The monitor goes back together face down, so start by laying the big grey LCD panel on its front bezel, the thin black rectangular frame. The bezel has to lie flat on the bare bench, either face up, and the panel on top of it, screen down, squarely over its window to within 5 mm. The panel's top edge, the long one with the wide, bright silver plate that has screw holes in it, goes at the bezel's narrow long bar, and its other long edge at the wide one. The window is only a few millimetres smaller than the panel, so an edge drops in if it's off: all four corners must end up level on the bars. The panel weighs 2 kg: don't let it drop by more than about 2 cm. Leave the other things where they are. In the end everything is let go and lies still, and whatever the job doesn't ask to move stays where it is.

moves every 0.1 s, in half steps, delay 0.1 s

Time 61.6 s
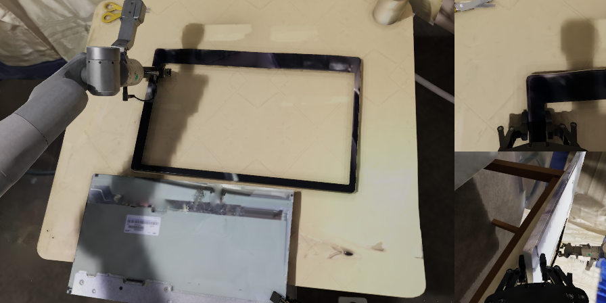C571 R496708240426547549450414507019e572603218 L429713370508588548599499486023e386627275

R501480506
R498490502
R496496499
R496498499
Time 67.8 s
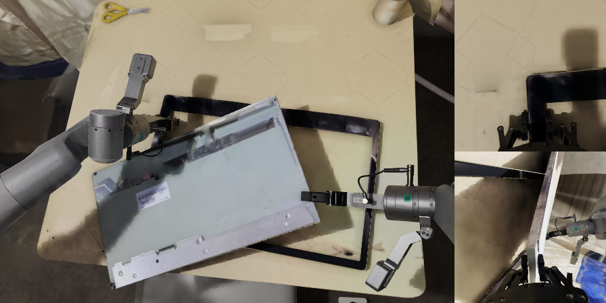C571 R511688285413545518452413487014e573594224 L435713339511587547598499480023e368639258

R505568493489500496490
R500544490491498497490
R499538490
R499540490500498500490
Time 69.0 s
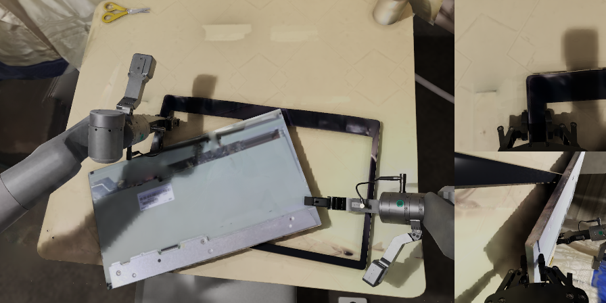C571 R513706286413546518452413488015e568607233 L435713339511587547598499480023e368639258

R494516489e497514494
R494516489500498498490e497512494
R496512488
R496510488
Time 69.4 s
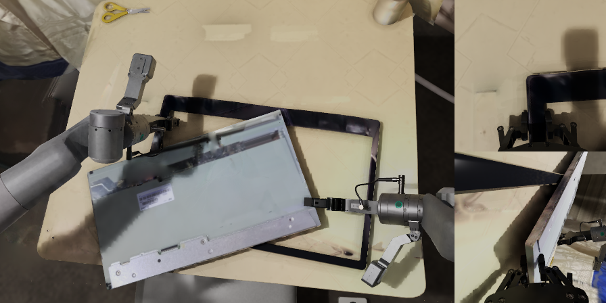C571 R513708286413546518452413487016e567609233 L435713339511587547598499480023e368639258

R496510488
R496510488
R496508488
R497506490
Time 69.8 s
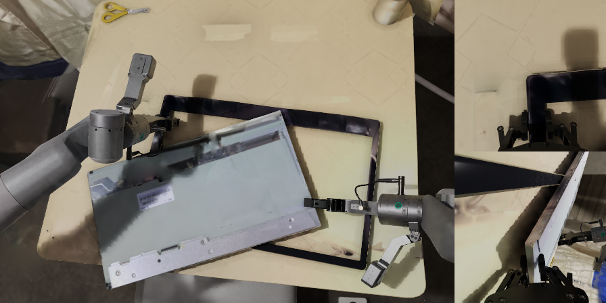C571 R513708286413546518452413487016e567609233 L435713338511587547598499480023e368639258

R497504492
R497504494
R497502496
hold
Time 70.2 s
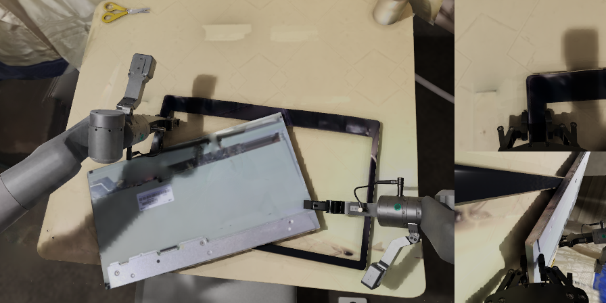C571 R513709285413546518451414487016e567609233 L435713338511587547598499480023e368639258

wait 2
R500502502500500502514 L500500500500500500514
R502504502
R506498501501500496508 L500498500500500500507
R516500502502500490500
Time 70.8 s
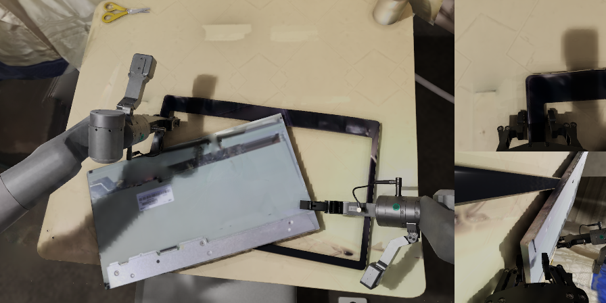C571 R512709284412545517452413487027e567609233 L435713338511587547598499479034e368639258

R523496505504500483505 L498494500500500500508
R523494507505502477506 L496492501500500500510
R519478505506502473516 L496474503500500502521
R514466502508502471513 L496458503500500502516
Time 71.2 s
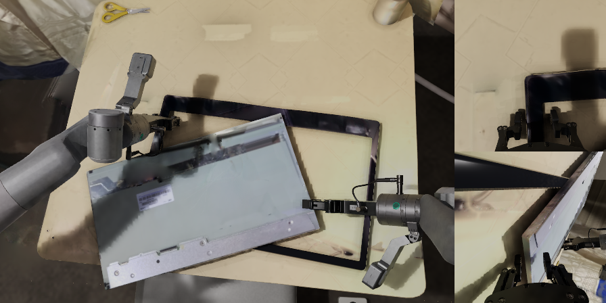C571 R514708285419556518442420484033e570603229 L435712338511588547598498479043e367638258

R502454500510502470520 L496444499500500500524
R493448497509500468514 L491440493500500500516
R496466499505500481508 L493462497502500500510
R505488503 L496486501
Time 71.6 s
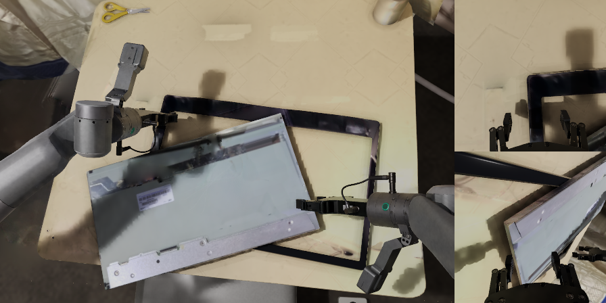C571 R513699285431569522427434480055e574593221 L435701337511588547598498479069e365637258

R512504500
R512504500
R512504500
R512504500
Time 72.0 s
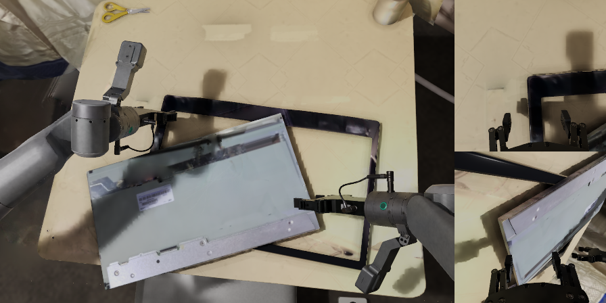C571 R513698285432570522427435480055e574592220 L435700337511587547598498479070e364637258

R508504501
R506502501
hold
hold
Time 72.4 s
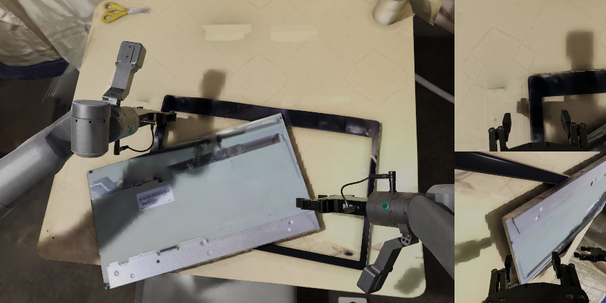C571 R514699285433571522426436480055e574591220 L434701337511587547598499479070e364637258

hold
hold
R501500508491514497515 L486492476498512502500
R502498516481526493515 L471486454495524505500
R497492519479528493510 L463484443493528507500
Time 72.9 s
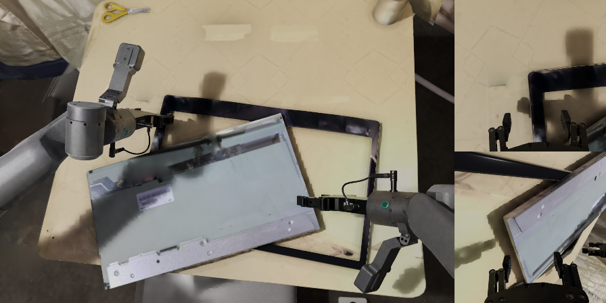C571 R515699286436573523424436490064e574591219 L432699334513588546597500474070e361635257

R497492521481528493500 L465484443495526507500
R499494518481528493500 L467484444495526505500
R497494519481528493500 L465486443493528505500
R497494521481528493500 L463486445495528507500
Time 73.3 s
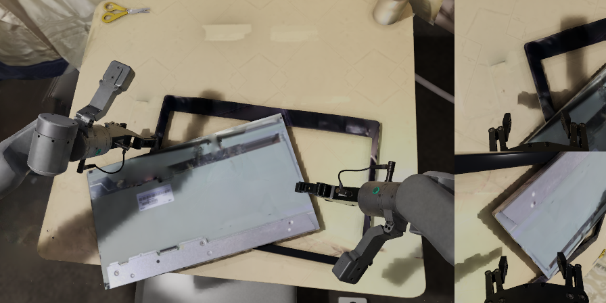C571 R516699290446581524421442517070e574591220 L425696322517591539590502455070e349630253

R495494521481528493500 L463486445495528507500
R495494523481528493500 L463490443495528507500
R493494523481528493500 L463492445495526507500
R493496523481528493500 L463496443493526507500e458442488
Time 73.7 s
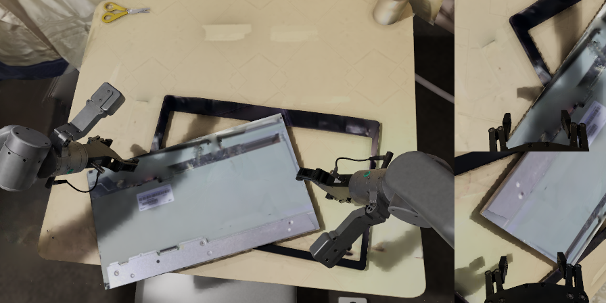C571 R516698293456587522424451544070e574591222 L418694311520593531578504438070e339621248

R495496523481530493500 L463498445493528507500e460438490
R495496523481530493500 L460498447495528507500
R497498523481528493500 L463500445495526507500
R498500525481528493500 L463504443495526507500
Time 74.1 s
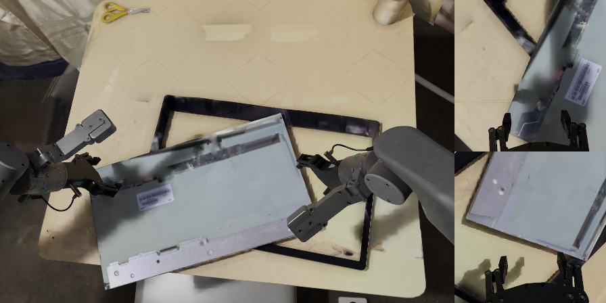C571 R516698297466593516435464567070e573593227 L411693299522595523564504423070e332611244

R498500525481530493500 L463508441493526505500
R497498523481530493500 L461510443493526505500
R497500523481528493500 L463510445493526507500
R497500523481526493500e483526533 L468510446495524507500
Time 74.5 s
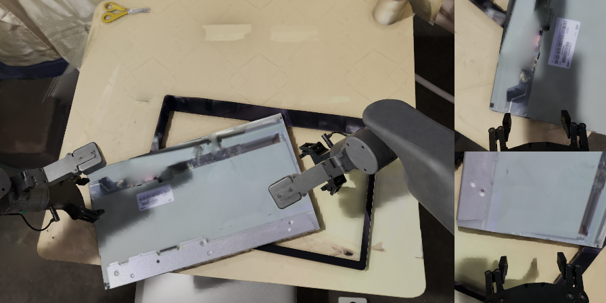C571 R517698300474596508450480584070e570596234 L403695287521597515548503412070e327603239

R497500519485522494500e484526529 L473508456495520505500
R494502513487518496500 L476508463494516503500
R497502507491510497500 L487504482498508500500
R495500509496508499500 L489504483498506500500
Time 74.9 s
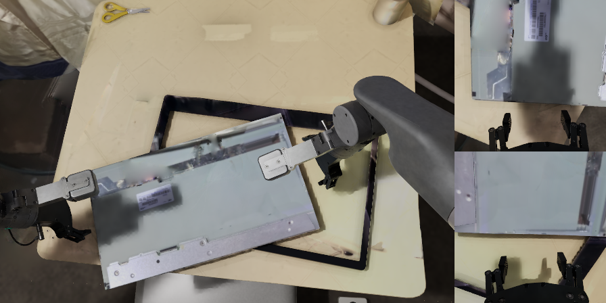C571 R517698303479598501463491592070e568600239 L398697279520598509535502407070e325599236

R499502506493510497500 L489504481498508502500
R497500509493510497500 L489506479496508503500
R497500509496508499500 L493504483498508500500
R497500507496506499500 L494502489498506500500
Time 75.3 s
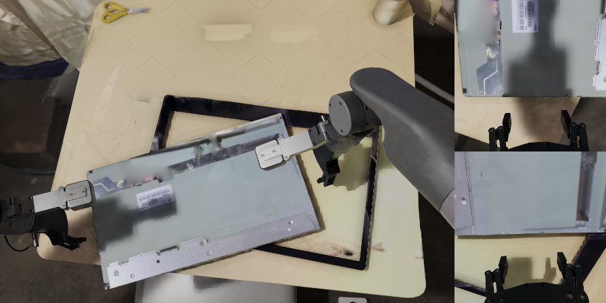C571 R517698304481598498469496595070e566601242 L396698276519598507530501405070e324597234

R497500505496506499500 L494502489498504502500
R497500507498506498500 L492504489498504502500
R499500504496506499500 L492504487498506502500
R496500503e496490515 L495502491
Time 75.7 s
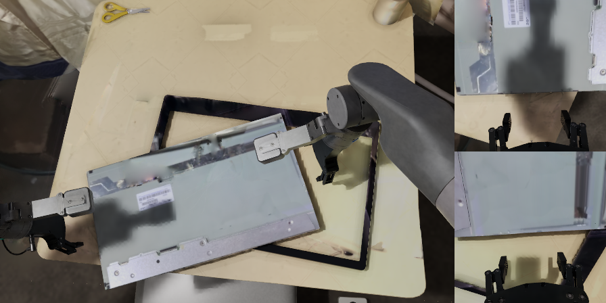C571 R517699305482598496473499596070e565601243 L394698274518598506527501404070e324597233

R497498505e498488510 L499500494
R501498504
hold
hold
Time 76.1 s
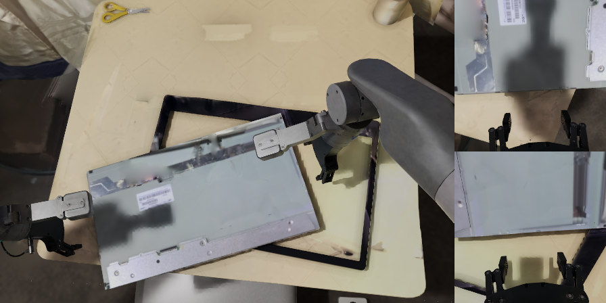C571 R517698306482598495474500597070e565600245 L394698273518598505526500403070e324597233

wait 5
R492526501502500490500 L505524503497500509500
R488546500505500481500 L509544505494500517500
R480548491504498483500 L514546502494502517500
R489530492501500492500 L508528499496500511500
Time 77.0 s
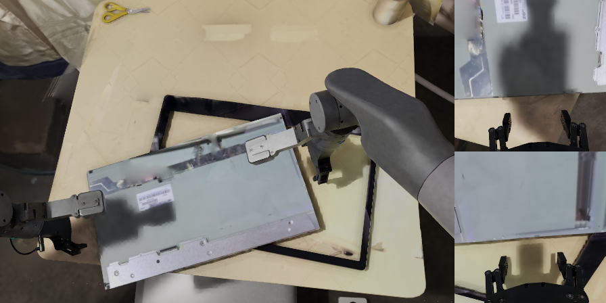C571 R516704306490600498475499597070e563602247 L395704274511599503526500403070e326601239

R491524493501500494500 L506522499497500509500
R495526497501500492500 L504524501499500508500
R495518495 L506518499
R493510497 L506510501
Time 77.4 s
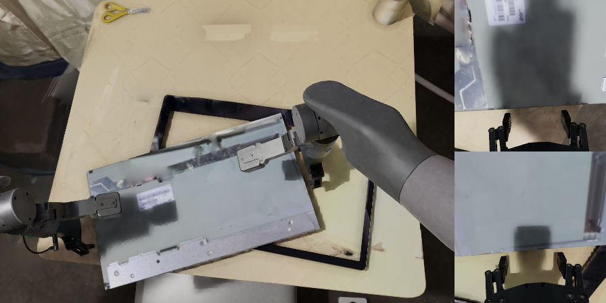C571 R514709305496600499474500597070e561605250 L396708274505600502525500403070e330606244

R491506497 L509506505
R487504494 L513504504e507498517
R487502494500498502500 L511500504500500498500e507494517
R491502495 L507498507
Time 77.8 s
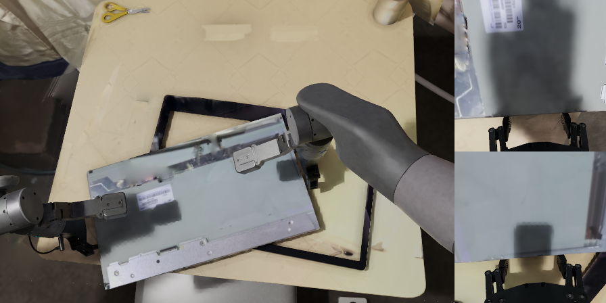C571 R512710305496600499475500597070e560605251 L398709274505600501525500403070e331608246

R487502492 L511496506
R482500491497496505500 L515496506501502496500
R478500489497496507500 L519494507503502493500
R478500489497496507500 L519494507503502493500
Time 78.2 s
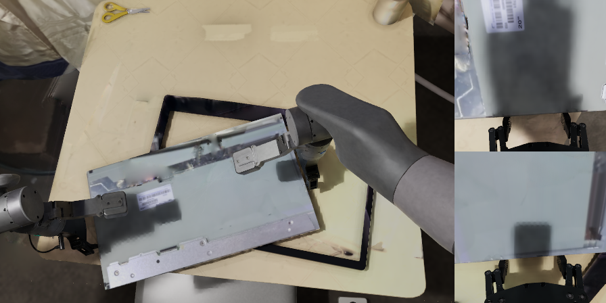C571 R512710305496600499474500597070e560606250 L398709274505600501525499403070e331607247

R478500489497498505500 L519494505503502495500e504494512
R478500489497498505500 L519494505e504494512
R478500489497498505500 L519494507501502496500
R478500489497496505500 L519494507501502494500
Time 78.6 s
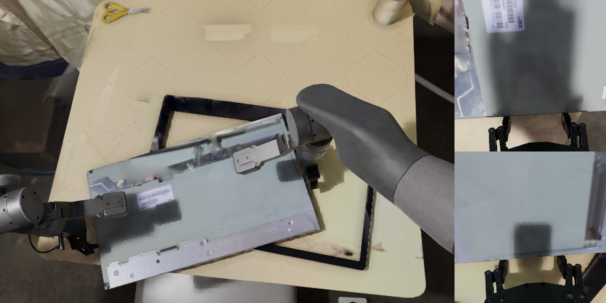C571 R512710305496600499474500597070e560606250 L398709274504600501525500403070e331606248

R478500489497496507500 L519494505501502494500
R478500489497496507500 L519494505503502495500
R478500489497498505500 L519494505503502495500
R478500489 L519494505501502496500
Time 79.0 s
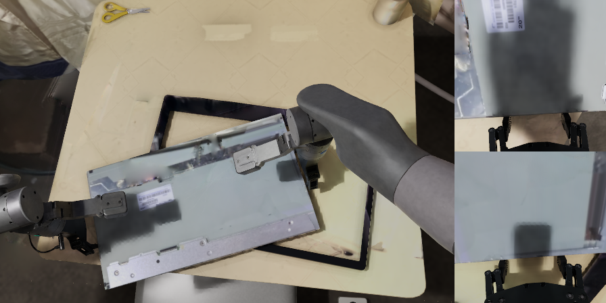C571 R512710305496600499474500597070e560606250 L398709274504600501525500403070e331606248

R478500489499498504500 L519494505501502494500
R478500489499496504500 L519494505501502494500
R478500489497496507500 L519494505503502493500
R478500489497496507500 L519496505
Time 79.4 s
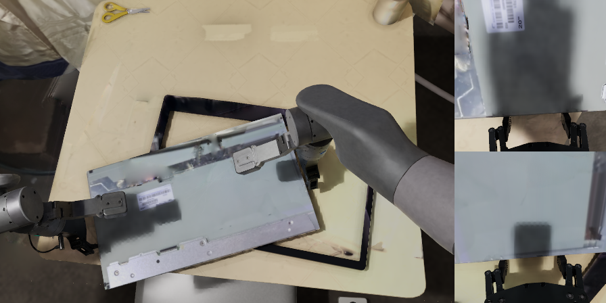C571 R512710305496600499474500597070e560606250 L398709274505600501525500403070e331606248

R478500489497498505500 L519496505
R478500489497498505500 L519494505
R478500489497496505500 L519494505
R490500489497498505500 L531494516501504496500
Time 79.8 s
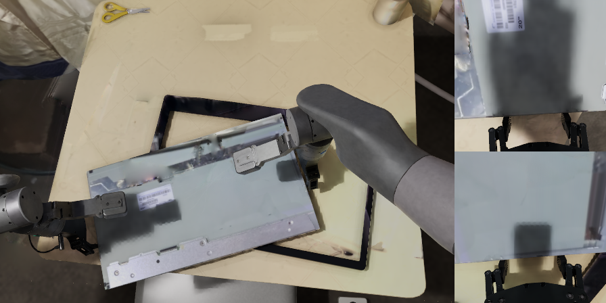C571 R512710305496600499474500597070e560605250 L398709274505600501525500403070e332606248

R505502491497500505500 L542494524501506496500
R525502492499504504500 L560492537503510493500
R536500495499506504500 L569490544503512493500
R540500494499508504500 L574490551503514493500
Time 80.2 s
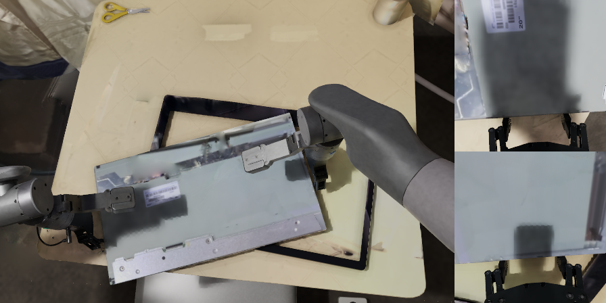C571 R518710305496600499477500597070e562605248 L403710278504600500522499402070e335608253

R540498496499510506500 L575492553503514493500
R542498494499510506500 L577492555503514493500
R542498494499510504500 L577492555503516493500e559486568
R539500490499512504500 L577490557503518493500e563476569
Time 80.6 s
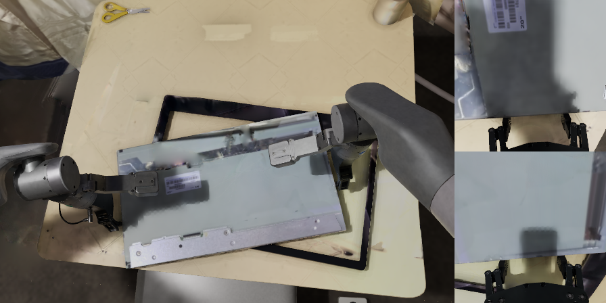C571 R530710305496600500485500599070e565602243 L413710287504600499514499401070e344609264

R535500489499514506500 L574490560503520495500
R530500487499514506500 L571490556503520493500
R520498487499512504500 L564490549503518493500
R505498491501508504500 L549492533501512494500
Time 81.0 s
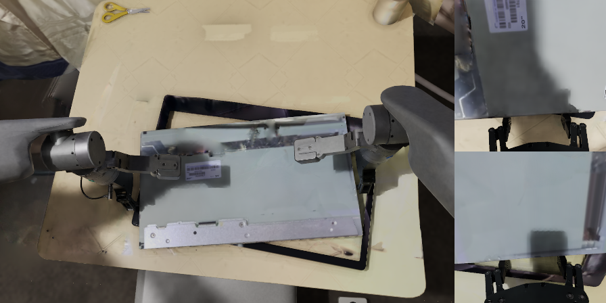C571 R541710302496600500496500600070e567601239 L423710298504600499503499400070e355605275

R497498490501508506500 L545492528501512494500
R492498487499508506500 L540494526501514494500
R492498487499506506500 L540492524501514494500
R488496490501504506500 L535492517501510496500
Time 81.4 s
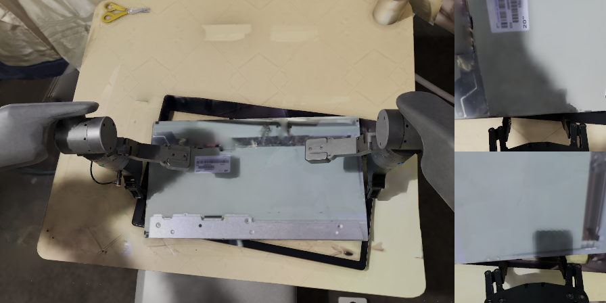C571 R545710300496600500504500600070e569600236 L427710304505600499496499400070e361603279

R484496490501504506500 L532494513501510496500
R480496489501504506500 L530494512499510494500e522484515
R478498487501504506500 L528494512499510494500e520484513
R478498487501504506500 L528494510501510494500
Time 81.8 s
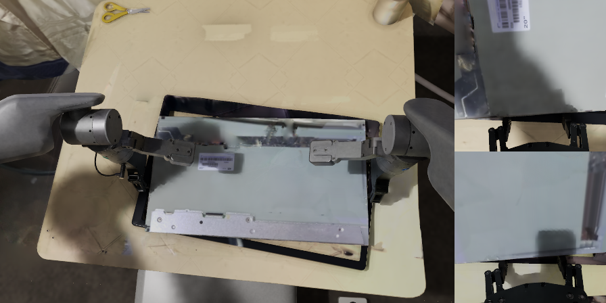C571 R546710298496600501508500600070e570599234 L429709307504600499492499400070e365601281

R478498487499504506500 L527494508501510494500
R478498487499504506500 L527494506499510496500
R477498493 L527494502499508496500
R477498497 L526494496499506494500
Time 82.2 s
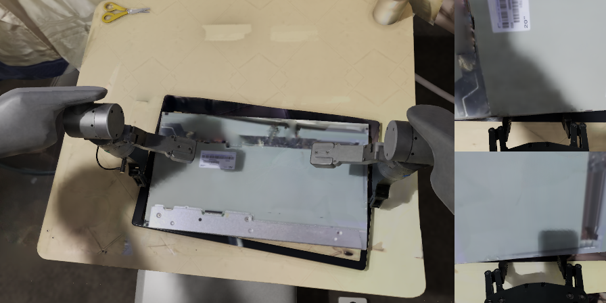C571 R547710295495600501513500599070e571598232 L429709309504600499488500401070e367600283

R478498499 L525494494499504494500
R476498500 L525494494499504494500
R476498500 L525494494499504494500
R476498500 L525494492499504494500
R476498500 L525494492499504494500
R476498500 L525494494499504494500
R476498500 L525494494499504494500
R476498500 L525494492499504494500
R476498500 L525494492499504494500
R476498500 L525494494499504494500
R476498500 L525494494499504494500
R476498491501500504500 L526496496499506494500
R477498483501502504500 L528496498499508494500
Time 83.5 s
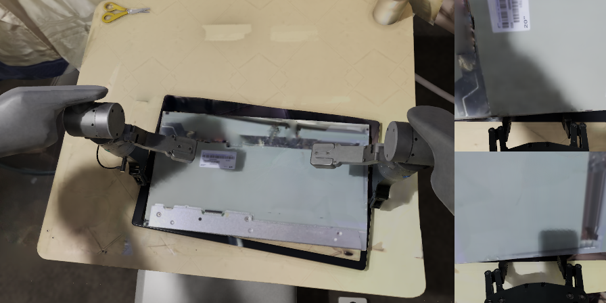C571 R547710295496600501513499599070e571598231 L429709310504600499487500401070e367599283

R476498485499500506500 L528496498499508494500
R476498485499502506500 L526494496497508494500
R476498485499502506500 L526494496497508496500
R475498483499502506500 L526496496499508496500
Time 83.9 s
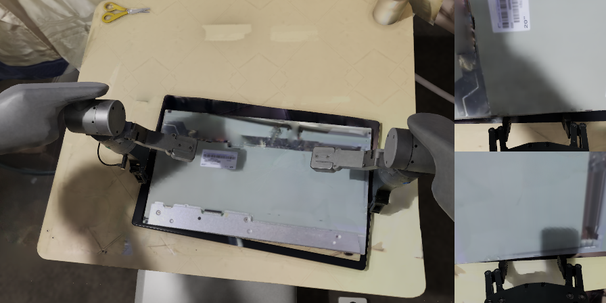C571 R547710292496600502516499599070e571597230 L430709311505600499484500401070e368599283

R476498491499500506500 L525496494499508494500
R474498492499500506500 L526496496499508494500
R474498488499502506500 L526496498497508494500
R474498486501502506500 L526496498499508494500
